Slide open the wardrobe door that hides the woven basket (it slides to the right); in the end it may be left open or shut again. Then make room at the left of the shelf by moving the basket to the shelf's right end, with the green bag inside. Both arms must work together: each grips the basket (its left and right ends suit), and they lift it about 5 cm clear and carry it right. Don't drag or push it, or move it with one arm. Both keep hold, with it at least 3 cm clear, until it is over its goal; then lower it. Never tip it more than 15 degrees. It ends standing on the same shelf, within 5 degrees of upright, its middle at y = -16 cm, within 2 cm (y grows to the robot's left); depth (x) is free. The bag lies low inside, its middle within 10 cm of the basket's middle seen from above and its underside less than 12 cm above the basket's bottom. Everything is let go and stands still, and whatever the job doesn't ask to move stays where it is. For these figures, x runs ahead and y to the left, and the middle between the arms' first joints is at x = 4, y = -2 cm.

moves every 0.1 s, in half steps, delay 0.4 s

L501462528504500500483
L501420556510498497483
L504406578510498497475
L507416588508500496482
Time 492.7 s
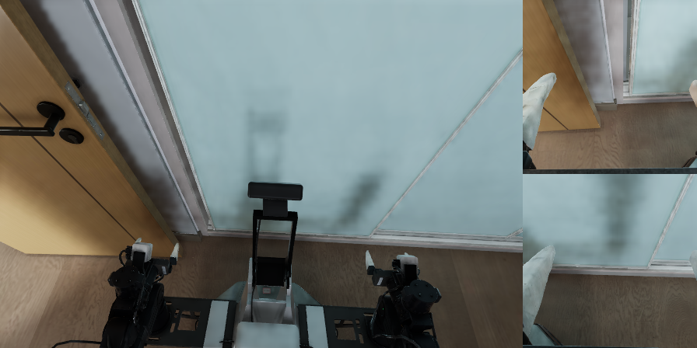C557 R591712318502536593600500498101 L425710325507533594599508490100

L509432598504498496474
L519440603504504496482
L515460595504500498474
L512474583502498498482
L516482577500500496491
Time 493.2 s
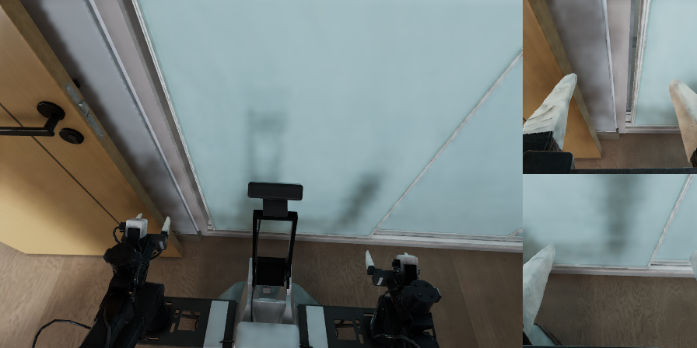C557 R591712318502536593600500498101 L425693338504523597599508494068

L513488553
L513492555502500498483
L515488565506498498483
L520492573506500496491
L517500555
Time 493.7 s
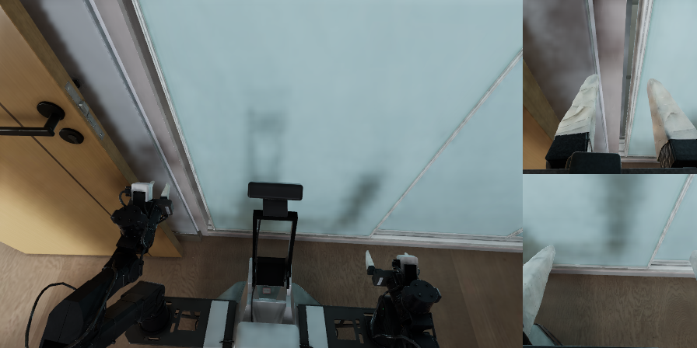C557 R591712318502536593600500498101 L428681359506517598600504493034

L514506545500500498482
L514504543502500498483
L516502539504500498495
L514506533
L511504527
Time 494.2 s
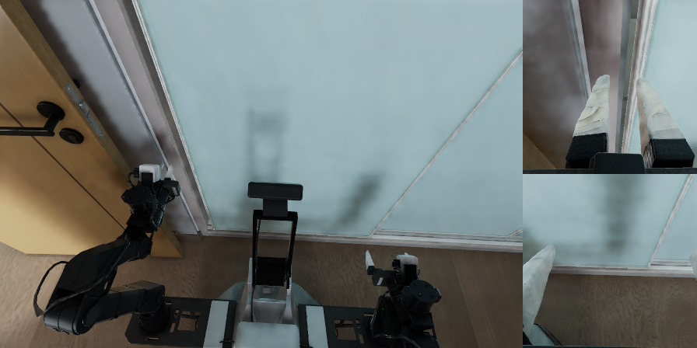C557 R591712318502536593600500498101 L431678372505512599600502495011

L509500524502500498500
L507498520
L509500518
L507500518
L507498518502500498500
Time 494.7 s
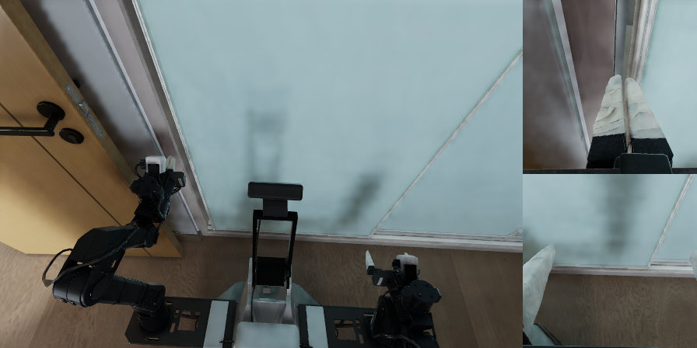C557 R591712318502536593600500498101 L433679380505510599600501495000

L507498512
L504498506
L504496502
L502496502
L502496502
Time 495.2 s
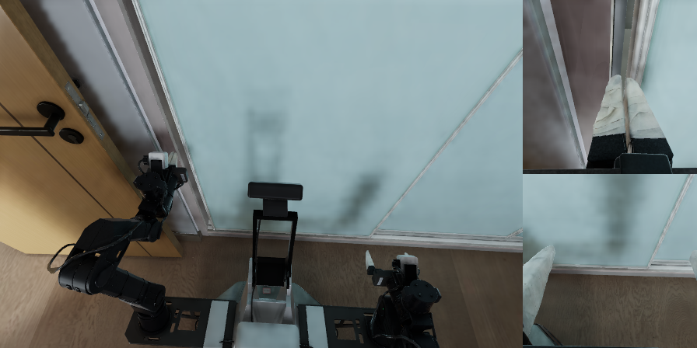C557 R591712318502536593600500498101 L434679383504509599600500496000

L502496502
L502496502
hold
hold
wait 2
L503500526
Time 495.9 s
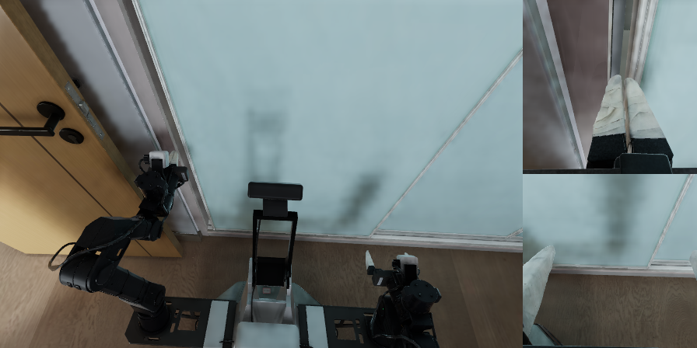C557 R591712318502536593600500498101 L435679384504509600600500496000

L507500550
L505506566
L504508570
L501508554
L502510538
L507510522
L513506513498504502500
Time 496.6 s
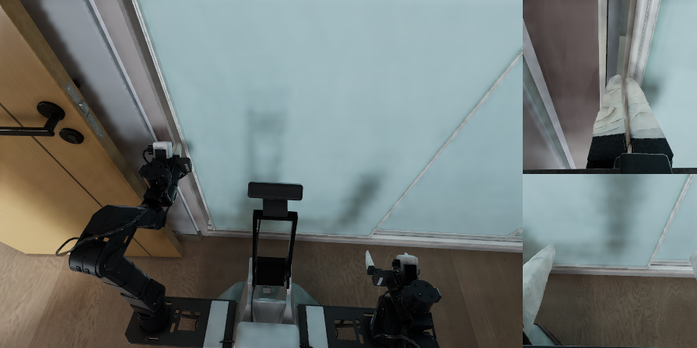C557 R591712318502536593600500498101 L436677393505507600600499495000

L524504509500506502500
L536504508500508500500
L553504509498512500500
L567504511498514500500
R499476518504498498490 L583502508500518498500
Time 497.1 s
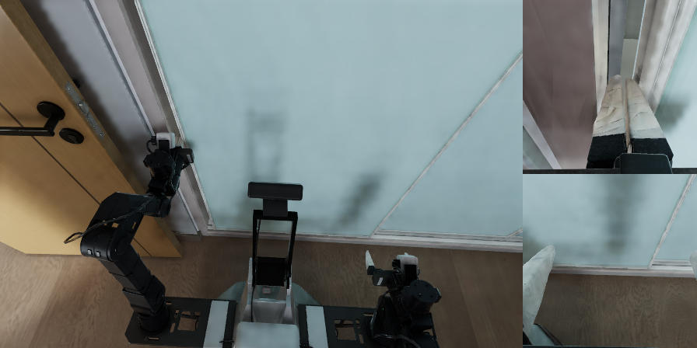C557 R591712318502536593600500498101 L437678400503508600600499497000

R498450534506494498490 L590506503500522498500
R498450536504494498495 L580506500500520500500
R492454540502492498489 L576506498498518500500
R493454548504494498489 L572506498498514500500
R494458544504494498494 L554502499500508500500
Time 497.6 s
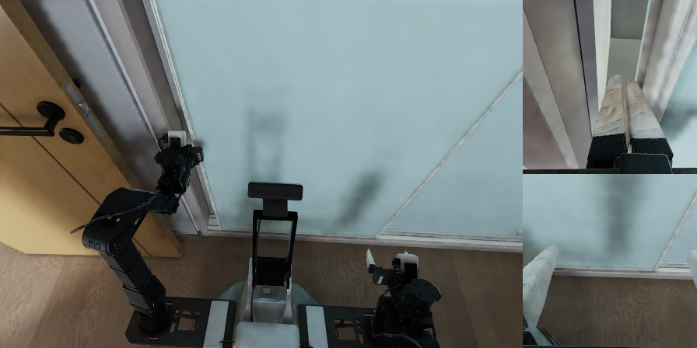C557 R591709319502535594600499498094 L446678401506508599600500494000

R492464546502494498489 L554504499500508502500
R485460553502492500490 L560502499500510502500
R489464551502494498495 L554502497500510500500
R485468553502494498489 L554502497500508500500
R479468559502494500489 L560502497500508502500
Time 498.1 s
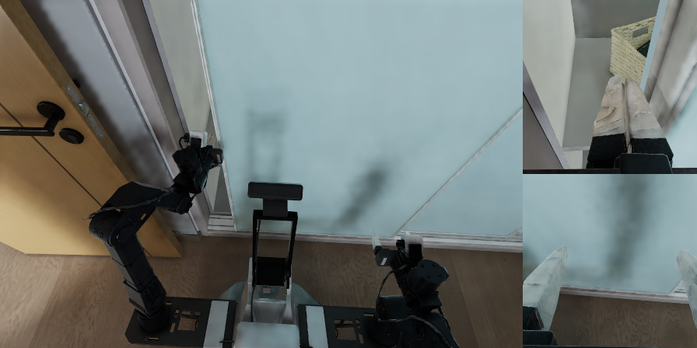C557 R590697329498529596600497503079 L463679401519508598598499481000

R479472553502494500495 L556502499500510502500
R465478554502488500489 L556504499500510502500
R471478560504494500490 L560504499500508502500
R471482554502494500495 L554506497498508502500
R467488554500496498489 L556508497498510502500
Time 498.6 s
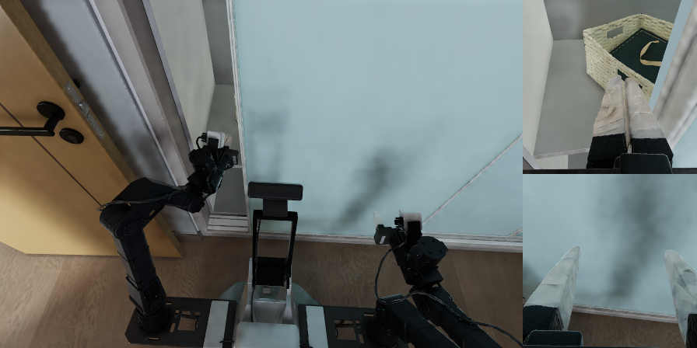C557 R587687341495524597600497506061 L476678400526508596597499474000

R459484560504494500489 L560504497500510502500
R459488554504492502494 L554504497500508502500
R459496552500494500489 L556508497498508502500
R451496555502494500490 L560506499498510502500
R454496548502496500495 L554504499500508502500
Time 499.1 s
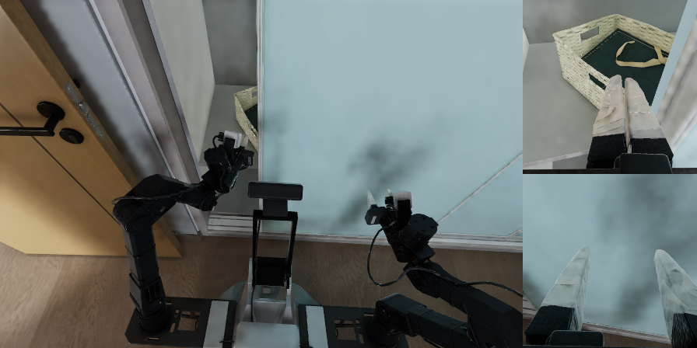C557 R580680354490520598599497511044 L489678400533507594594499467000

R448504547500496500489 L554506499500508502500
R440504549502494500489 L562508497500510502500
R446504543502494500494 L556506497500510502500
R442512539500496500489 L558508497498510504500
R440510535502496502490 L556506497500508504500
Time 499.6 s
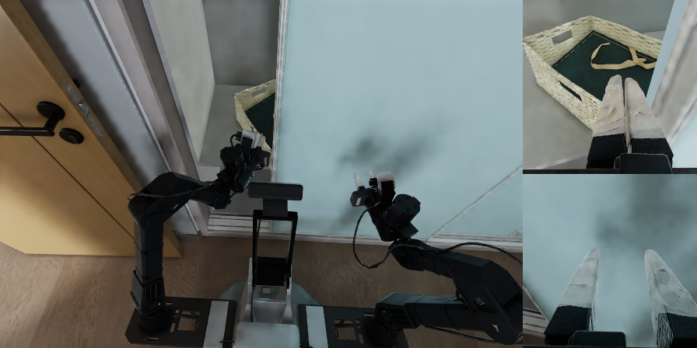C557 R571677365486515598599498514029 L503678399539507592592498461000

R440512533502494502495 L554504495500508502500
R463514520 L538508496500508500500
R471512516500498498489 L540508490500510502500
R471508514500498500489 L541508488498510502500
R469506512 L540508490498508502500
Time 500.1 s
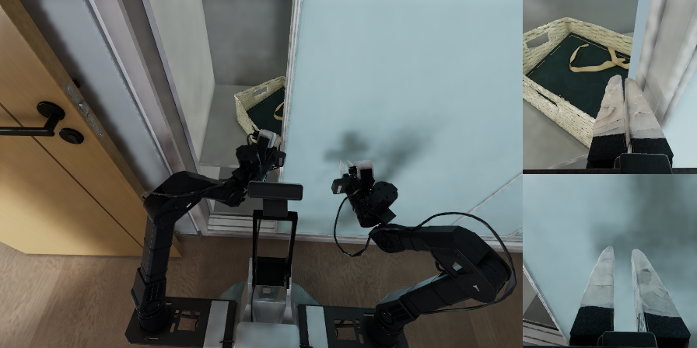C557 R558676375483511598598499518011 L514677399543508590590499456000

R472508509 L534508490500508502500
R478506509 L528508493500508502500
R482504507502500500500 L520508495
R482504507 L516504497
R482506507500498500500 L514502499
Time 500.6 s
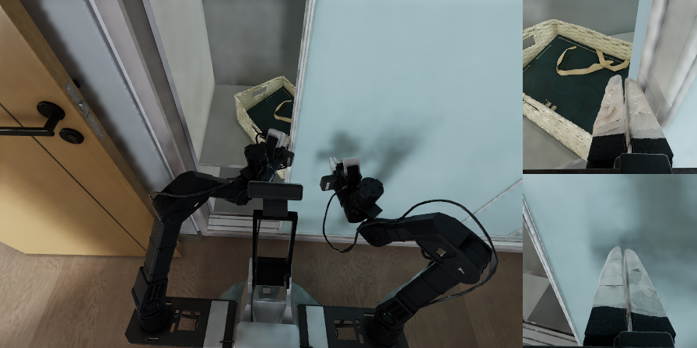C557 R551678378481511598598500519000 L521677399547507588588499453000

R482506507 L516502499500504502500
R488502505 L510504499
R492500502 L504504500
hold
hold
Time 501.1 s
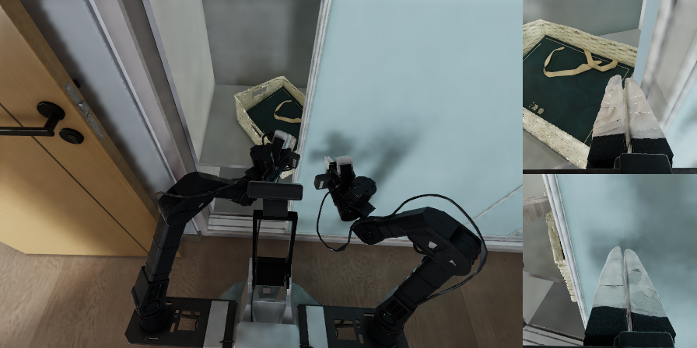C557 R547679379481511598598500519000 L526678398550508586587499450000

hold
hold
hold
hold
hold
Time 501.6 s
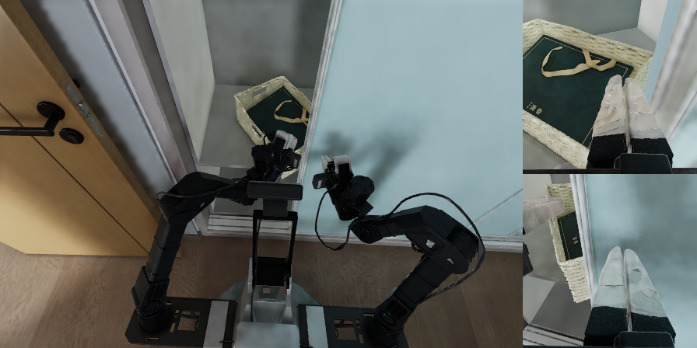C557 R546679380480511597598500520000 L527678398551508586586499449000

hold
hold
hold
hold
hold
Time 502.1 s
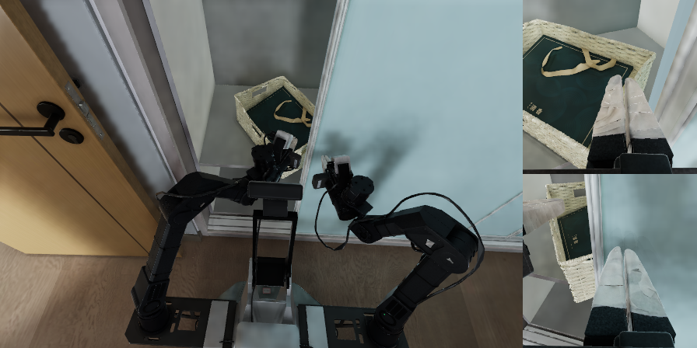C557 R546679380480511597598500520000 L527679398551508586586499449000

hold
R473500511 L482500501
R445502525 L464500502
R428506532 L450498503
R426510536 L440490507
R426510538500500500500 L440488507
R434510536 L446490505
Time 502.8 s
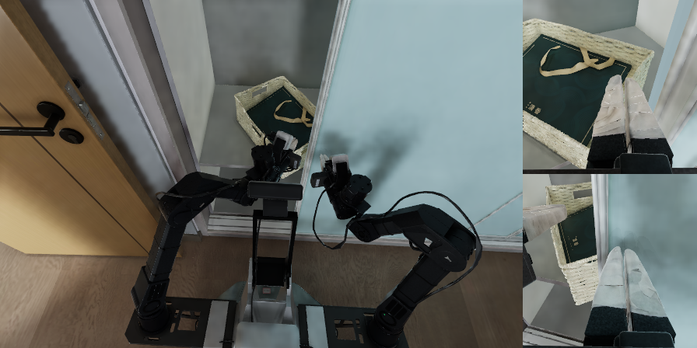C557 R544678381481510598598500519000 L526680397552509585585500448000

R462514548500512498500 L444494507
R489510563502526500500 L440496509
R502508546502518500500 L441500513504498504514
R503512522 L449502515511498511506
R514508505 L461508516515500517500
